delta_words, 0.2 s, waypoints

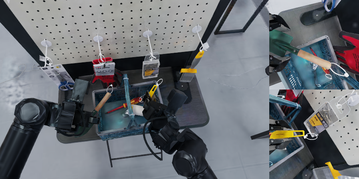R 59 695 295, -17 49 85, 87 47 -10, 20. L -187 742 215, 8 97 24, 98 -3 -20, 69. Camera 920, 0 91 42, 100 0 0

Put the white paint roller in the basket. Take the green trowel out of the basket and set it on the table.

R left 27 down 76 away 2 tipnear 20 tipleft 7 close 13 L left 90 down 36 near 11 tipaway 1 ccw 5 tipright 2 close 12
